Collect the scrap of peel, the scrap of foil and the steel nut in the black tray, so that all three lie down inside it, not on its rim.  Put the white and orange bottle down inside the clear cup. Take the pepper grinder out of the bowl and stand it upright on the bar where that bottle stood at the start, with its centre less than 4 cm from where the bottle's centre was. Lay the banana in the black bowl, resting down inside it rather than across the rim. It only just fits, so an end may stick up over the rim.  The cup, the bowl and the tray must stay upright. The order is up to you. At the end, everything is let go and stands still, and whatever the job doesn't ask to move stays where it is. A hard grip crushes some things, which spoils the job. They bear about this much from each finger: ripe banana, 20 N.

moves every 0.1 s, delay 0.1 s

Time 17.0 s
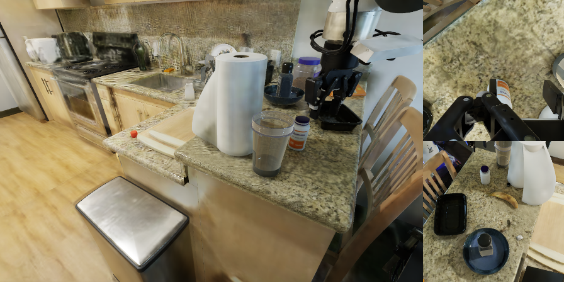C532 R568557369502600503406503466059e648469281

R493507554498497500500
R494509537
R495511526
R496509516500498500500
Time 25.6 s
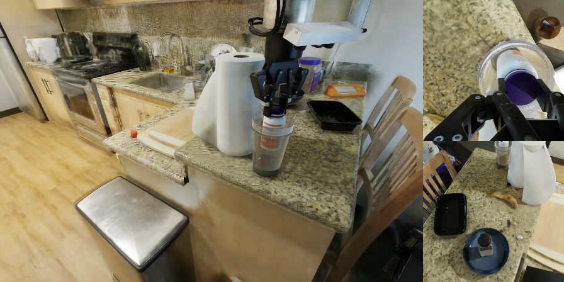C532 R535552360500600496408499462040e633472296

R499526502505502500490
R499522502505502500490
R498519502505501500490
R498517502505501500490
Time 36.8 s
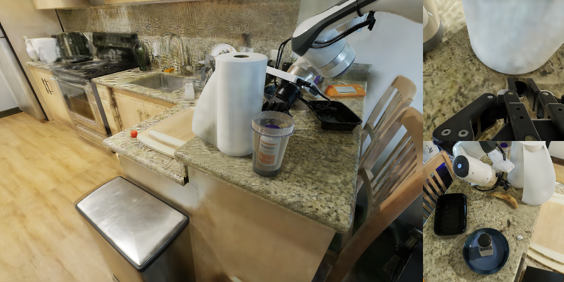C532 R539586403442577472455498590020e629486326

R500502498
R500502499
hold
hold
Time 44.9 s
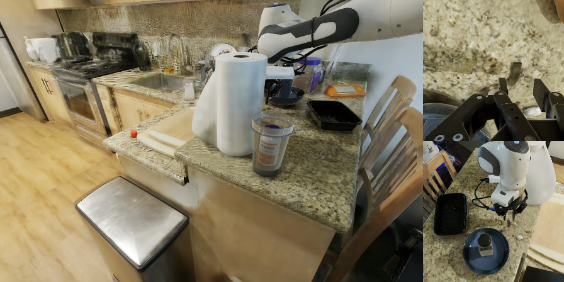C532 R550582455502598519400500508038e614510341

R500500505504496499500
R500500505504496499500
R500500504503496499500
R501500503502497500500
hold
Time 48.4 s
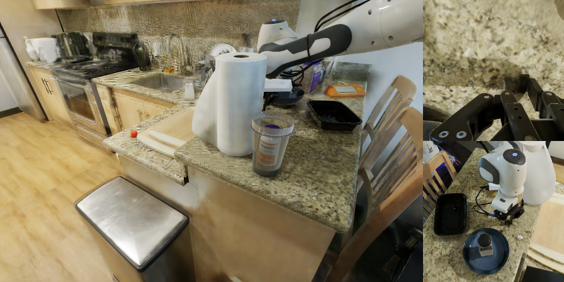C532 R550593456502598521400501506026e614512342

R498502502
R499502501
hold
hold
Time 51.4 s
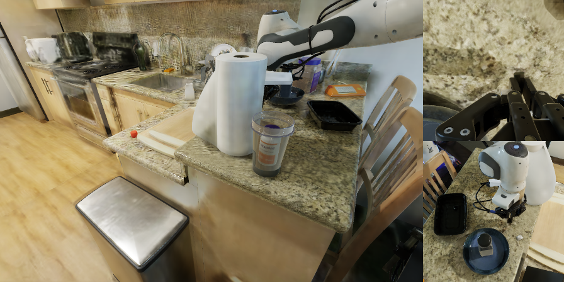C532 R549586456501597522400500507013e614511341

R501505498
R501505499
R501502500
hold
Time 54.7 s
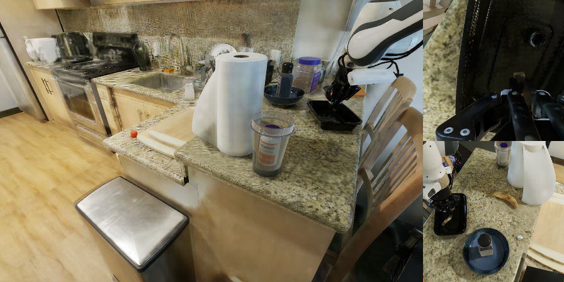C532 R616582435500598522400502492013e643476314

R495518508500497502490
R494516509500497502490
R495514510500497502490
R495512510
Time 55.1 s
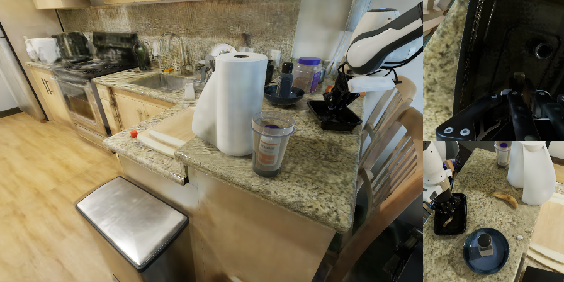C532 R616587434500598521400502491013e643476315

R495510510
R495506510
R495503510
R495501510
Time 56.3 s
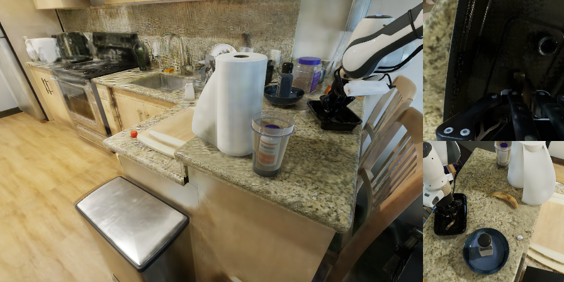C532 R614591437497598522401500488013e642478318

R500499498
R501499497
R501499497
R501499497
R501499497
R501499497
R501499497
R501499497500500499517
R500499498500500499517
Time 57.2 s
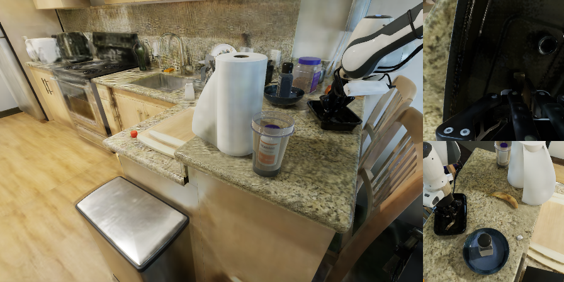C532 R614591437497598522401500488013e642478319

R500499498500500499516
R500499498500500499507
R500498498
R500498499
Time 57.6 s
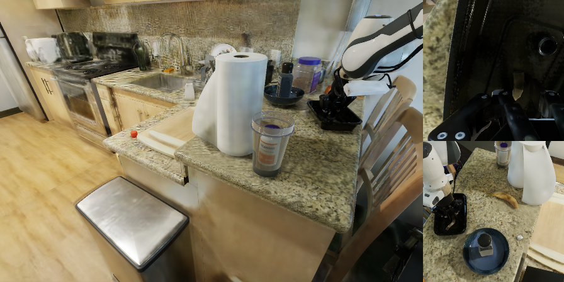C532 R614591437497598521401500488030e642478319

hold
hold
hold
hold
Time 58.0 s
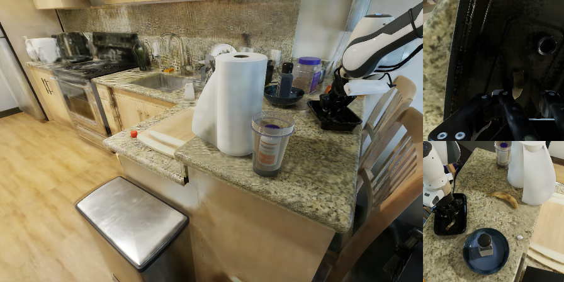C532 R614590437498598521401500488030e642478318

hold
R501488499501501500500
R501475499
R499461500504501501500
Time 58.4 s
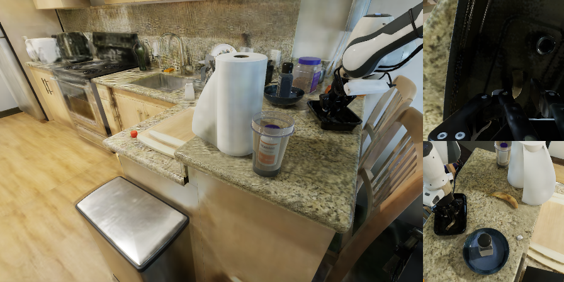C532 R614589437498598522401501488030e642478317

R497452501507501501500
R479456509510502501500
R462465514511502501500
R441481523512501501500
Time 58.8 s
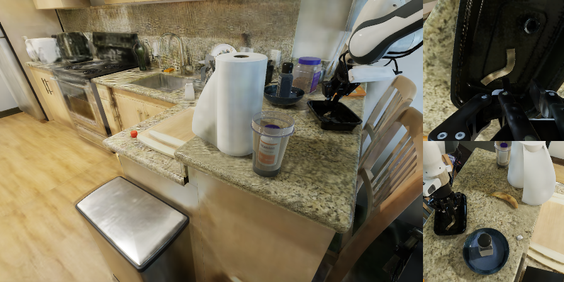C532 R612576438498596529401501490030e643475312

R425492533512501502500
R417502542513501502500
R415509548513501502500
R414513552514501502516
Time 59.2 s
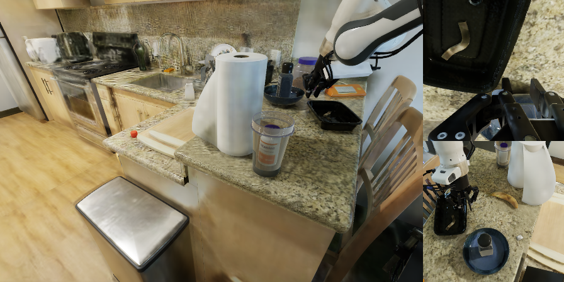C532 R592570442498592539400502491030e638477314

R414515554515501503516
R414515554515501503512
R415516554514501503500
R422517551513501502500
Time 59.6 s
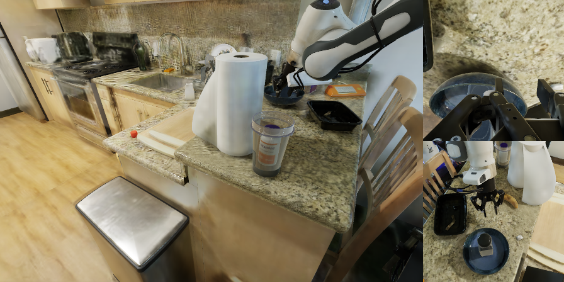C532 R567573452498586551400501493046e627485323

R429518549512501502500
R443519545512501502500
R455520541511500502500
R469519535510500502500
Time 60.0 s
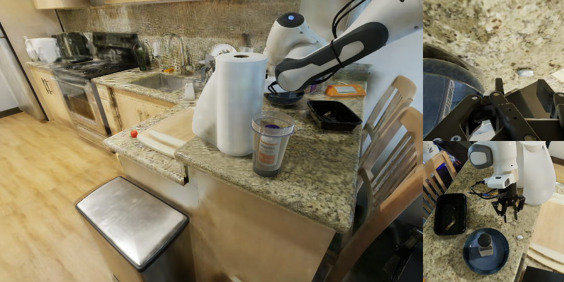C532 R549577461498581559400501495046e616496330

R478519530509499501500
R485516524508499501500
R489514519506499501500
R491511514504499501500
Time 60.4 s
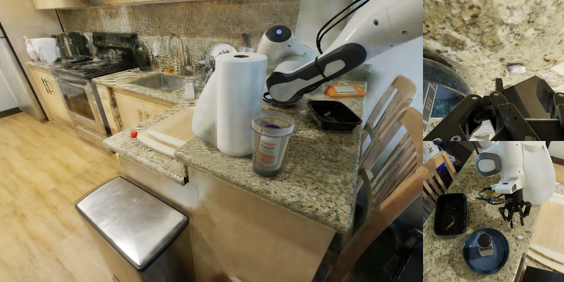C532 R544581467498576564400501496046e611503333

R492508511503498501500
R492506510503498501500
R493506509503498501500
R493507508502498501500
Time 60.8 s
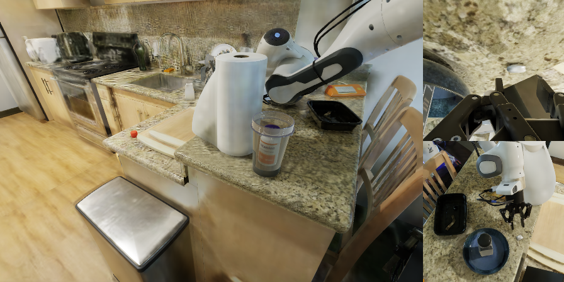C532 R543581468498576565400501496046e610504334

R493508508502498501500
R494508507
R496506505
R498502503
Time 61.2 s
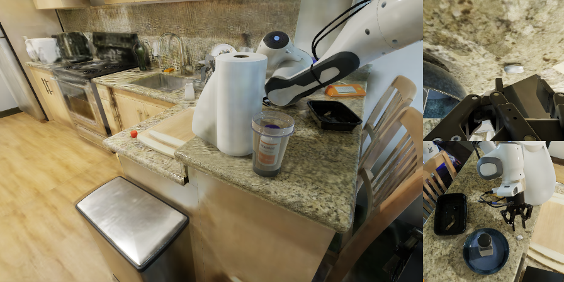C532 R542583470497575567400501495046e610506335

hold
R500497500
R501498499
R501499498
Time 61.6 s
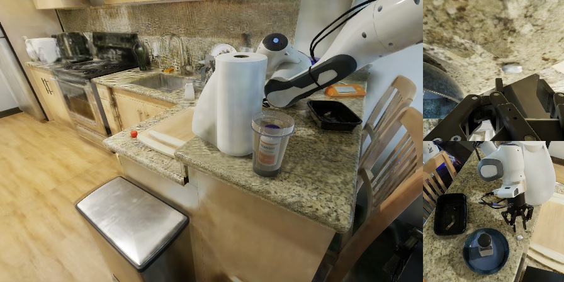C532 R541583471496574567400500494046e609507336

R502501498
R501501498
R501501498
R501501498
R501501498
R501501498
R502506503
R502511508
R502515512
R501516515
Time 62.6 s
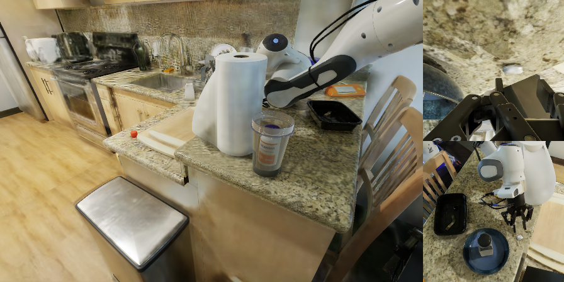C532 R542584471497574567400500495046e609508336

R499515517
R498512518
R496510517
R496508516
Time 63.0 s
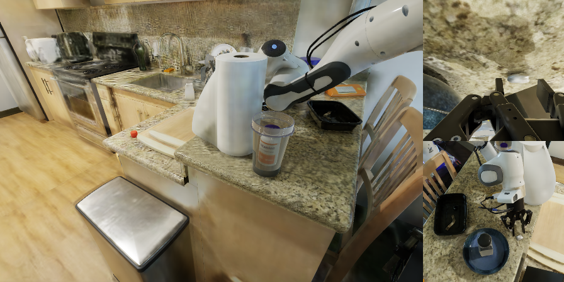C532 R543588474497574567400500496046e608511338

R496507514
R496506512
R497505510
R497503508
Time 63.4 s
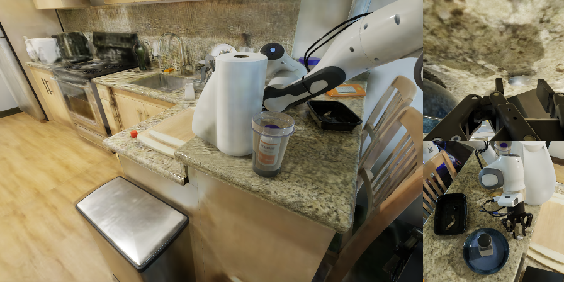C532 R542590476497574567400500496046e608515340

R497502506
R498501505
R498501505499499500460
R499501504499499500460
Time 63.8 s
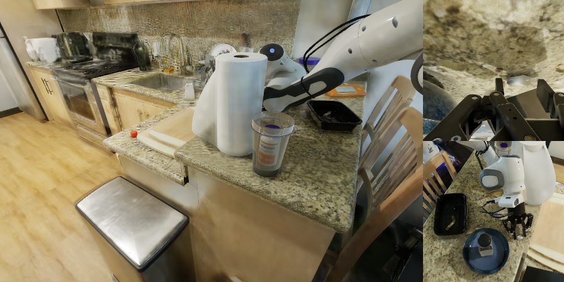C532 R542591477497574567400500495044e608516340

R500501503499500500460
R500501501500500500469
R500501500500500500479
R499500499500500500481
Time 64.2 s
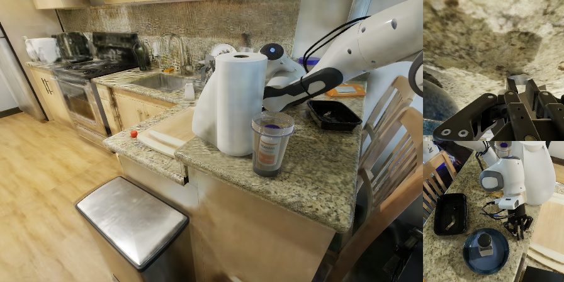C532 R542591478496574567400500495019e608517341

R500500499500500500481
R500500499500500500481
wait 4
R501493493
R501487487
R502484485
R503483483
R505487485
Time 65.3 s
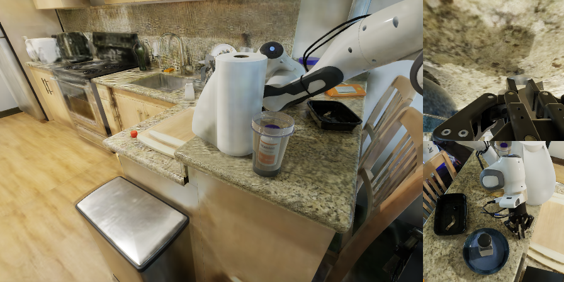C532 R540589477495574567400499494019e608516341

R507492487
R508495489
R508497491
R507497492
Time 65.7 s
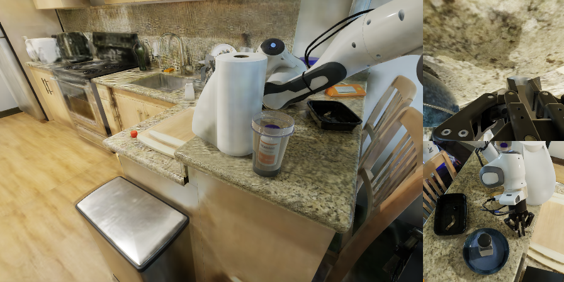C532 R540587476495574567400499494019e609513340

R506496492
R505496493
R504498494
R503500497
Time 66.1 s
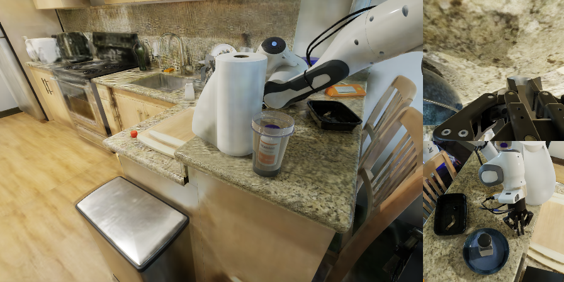C532 R541586474496574567400500494019e609512339

R502502499
R500502501
R498501502
R497500502
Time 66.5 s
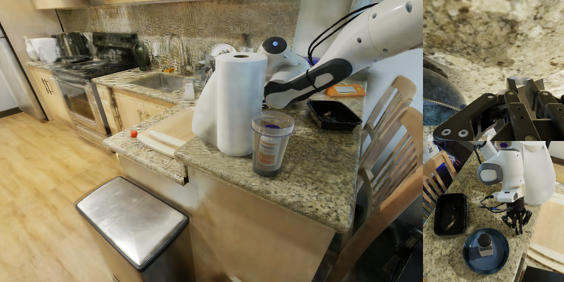C532 R543586473497575566400501495019e609510338

R497500502
R498500502
R498500502
R499501502
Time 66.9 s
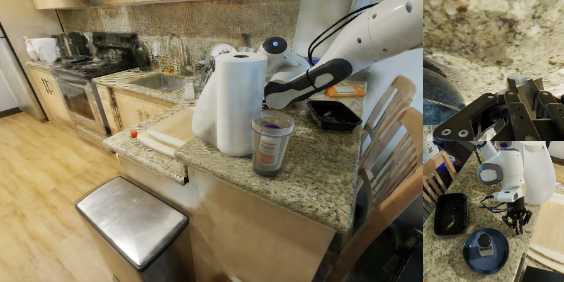C532 R542586473496574567400500495019e609510338

R499501502
R499501502
R502490497500497500490
R504478492499494499490
R525466483498490499490
R545457474496487498490
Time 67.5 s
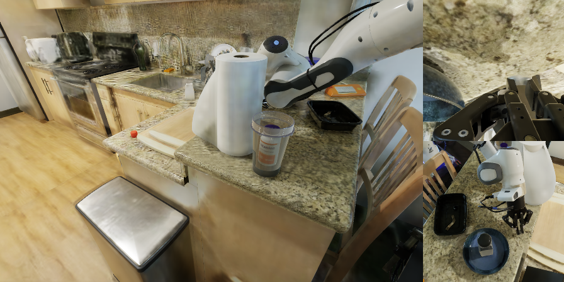C532 R542584473495574567400500492019e611508337

R567459467495485498490
R580465460494485499490
R586473455493484499490
R586479451494483499490
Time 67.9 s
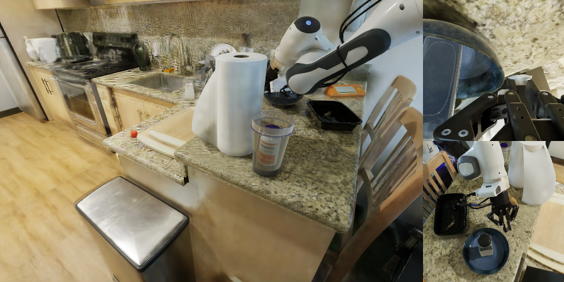C532 R560572470488575565402501481019e623494333

R584483451495483499490
R582484452497483499490
R579487455499484499490
R576489458500484498490
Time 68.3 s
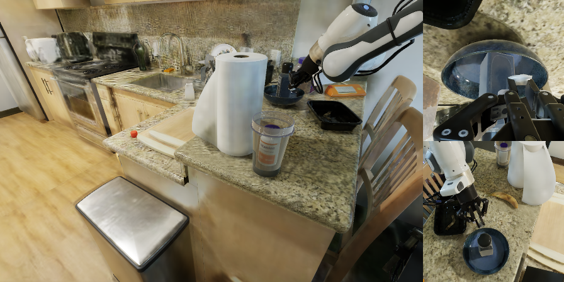C532 R585567461478578559406498467019e641482324

R567500463501484498490
R559510468501484498490
R539523476501485498490
R523532483501486498490
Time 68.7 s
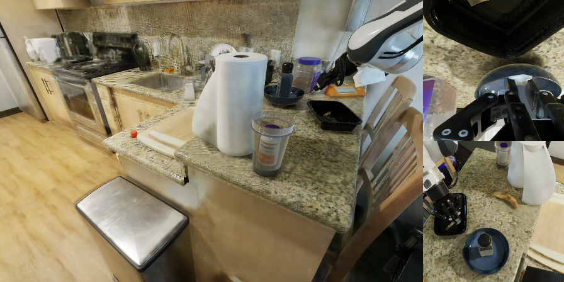C532 R607569453470578555411498454019e650476316

R508533489501488499490
R499531496501490500490
R496526501502492501490
R496522504502494501490
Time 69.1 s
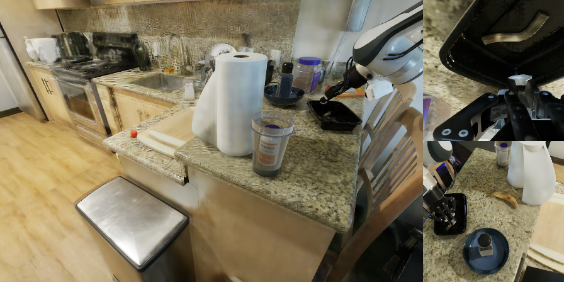C532 R611579448466579551416499445019e654477318

R496517505502495501490
R497514505502496501490
R497509505502497502490
R497507506502498502490
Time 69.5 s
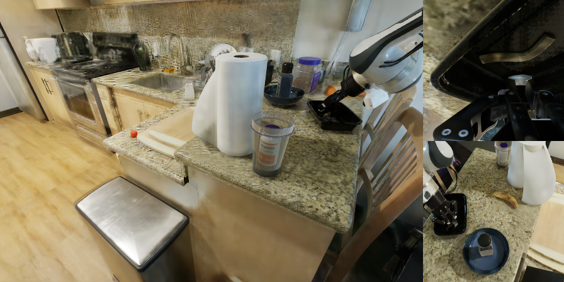C532 R611587448464579549419500442019e656479322

R497504506502499502490
R497503506
R497499506502499501490
R497497506
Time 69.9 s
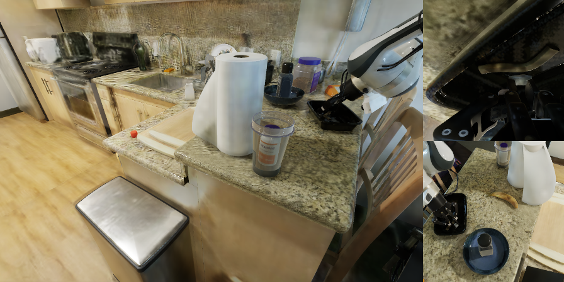C532 R611590448464579549419499441019e657480324

R498495506
R498494506503499501490
R498494506503499501490
R497495505
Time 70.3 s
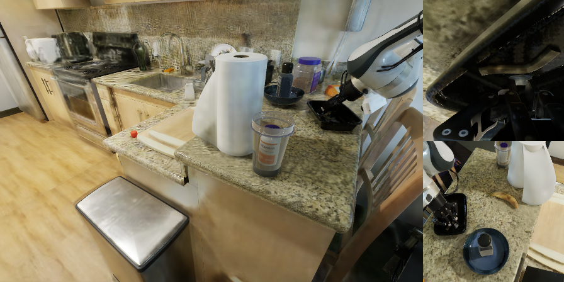C532 R611590448464579550419500441018e657481325

R498496505
R499496504
R499497504
R499499503
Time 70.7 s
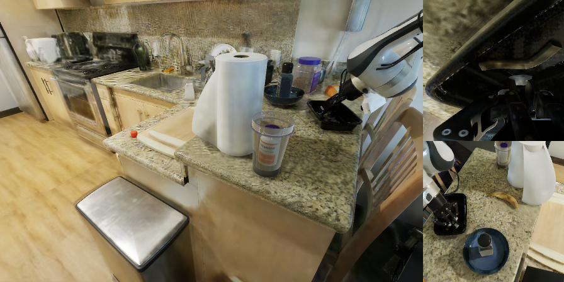C532 R611589449463578551419500441018e658481325

hold
hold
hold
hold
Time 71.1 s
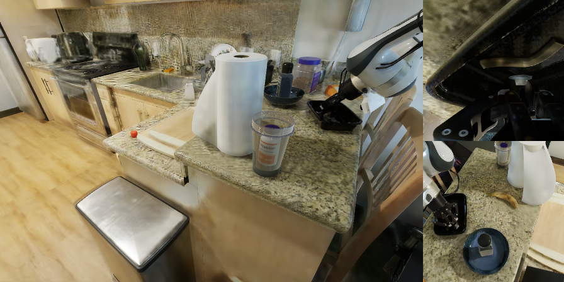C532 R610589449462577551420500441018e658481325

hold
hold
R500499499500500500524
R500499499500500500524
R501499499500500500524
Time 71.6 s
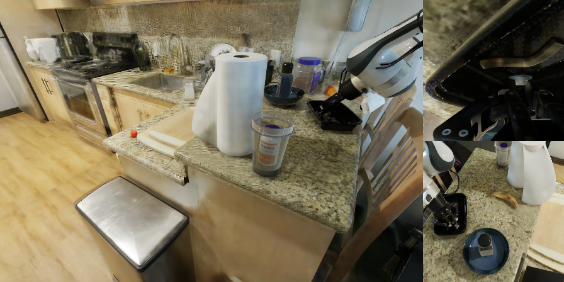C532 R610589449462577551420500441023e658481325

R501499499500500500514
R501499499500500500505
hold
hold
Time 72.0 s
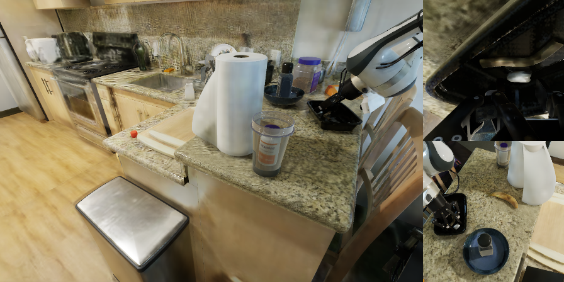C532 R610589449462577551419500441043e658481325

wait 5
R501486499
R501472499499500499500
R497449503497499498500
R493431505495499497500
R482422518494499496500
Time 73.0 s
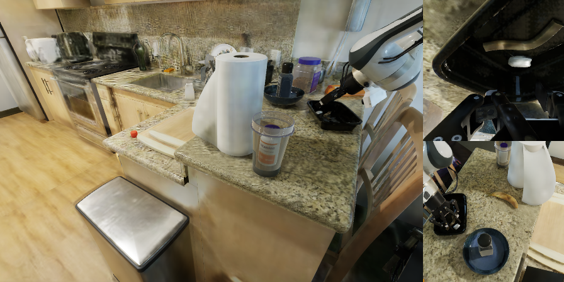C532 R610581451462577551420501440043e656479322

R471422528493499496500
R463429539493500496527
R460439548492500496527
R462450552492500497523
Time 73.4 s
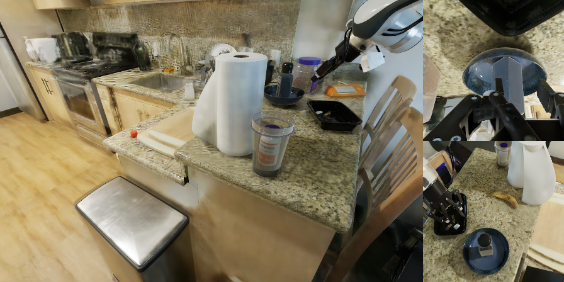C532 R601556458464581547422502438051e652477318

R465460555493501497514
R471475552493501497500
R476487548494501497500
R482502540494502497500
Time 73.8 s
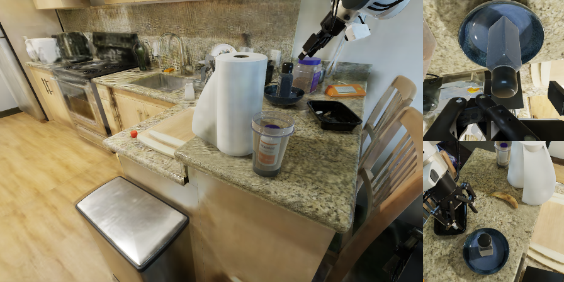C532 R590539469465583543423501436069e649483328

R487512533495502497500
R493518524496502497500
R497519518496502497500
R500516512497503497500
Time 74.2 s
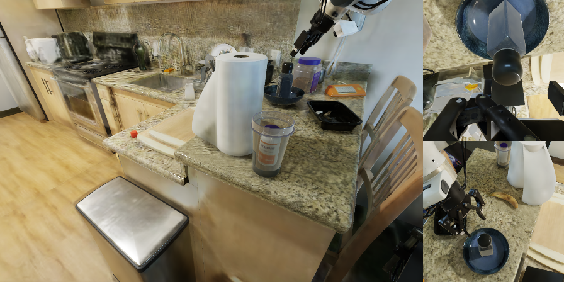C532 R585540476465585540424499435069e647490337

R502512508497503497500
R503509506498503496500
R504508504498503496500
R504508504498503496500
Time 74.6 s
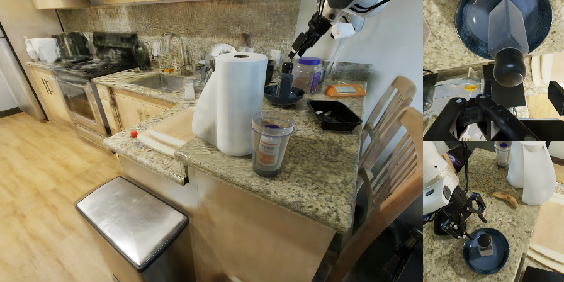C532 R584541478464585540424499435069e646492339

R504509503497503496500
R502508503498503497500
R501506503
R500504502
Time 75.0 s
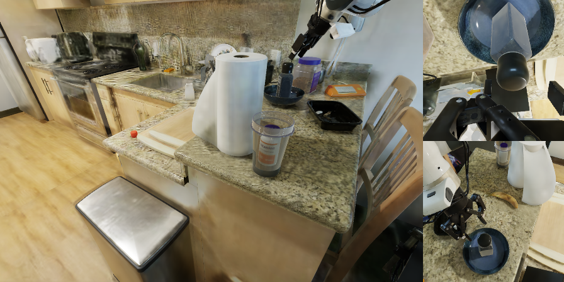C532 R585542479468586539423500437069e645493340

R501501501
hold
R501498499
hold
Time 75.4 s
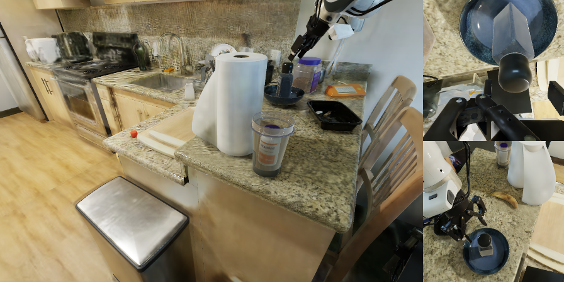C532 R585543479469587539422500437069e645494341

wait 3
R497509502
R493517506
R491523509
R490526512
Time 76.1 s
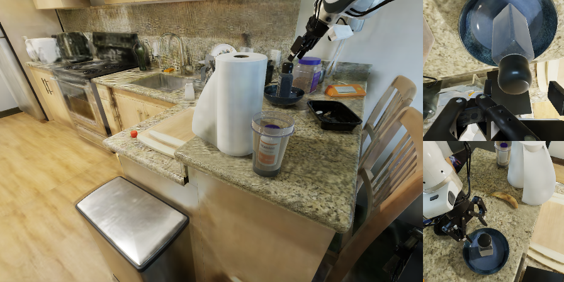C532 R585545479469587538422500437069e644495341

R490522514
R491518516
R492513516503500501500
R493510515503500501500
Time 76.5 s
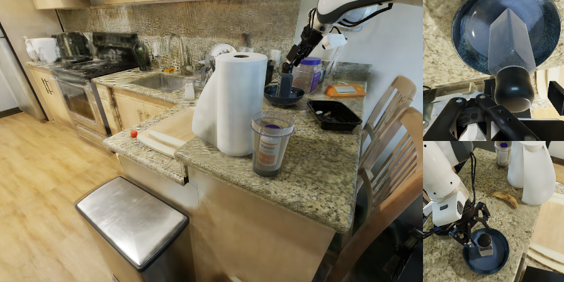C532 R583553480469588536423499437069e643498344

R494508514503501502500
R494506513503501502500
R496504512503501501500
R496501510503501501500
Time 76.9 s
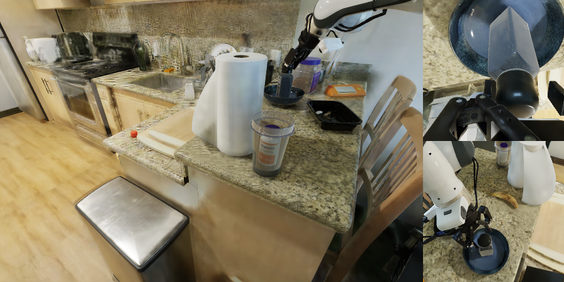C532 R581555482469588536423499437069e642500346

R497500509503501501500
R497499508503501501500
R498499508503500501460
R498499508503500501460
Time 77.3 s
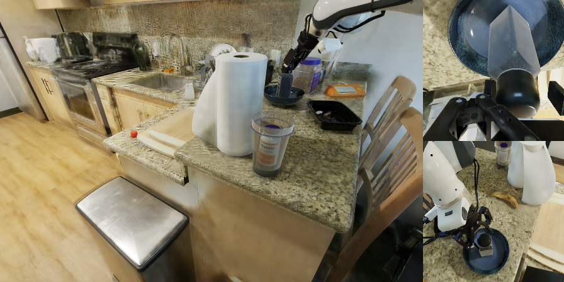C532 R581556483469588537423499437067e642501346

R499500507502500501460
R499501505502500501460
R499501503501500500460
R499501502501500500460
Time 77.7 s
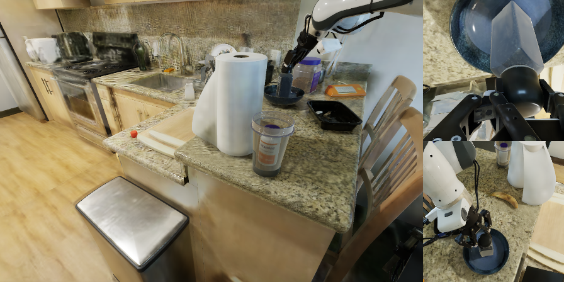C532 R581555484468587538422500437046e642502347

R500501501501500500460
hold
hold
hold
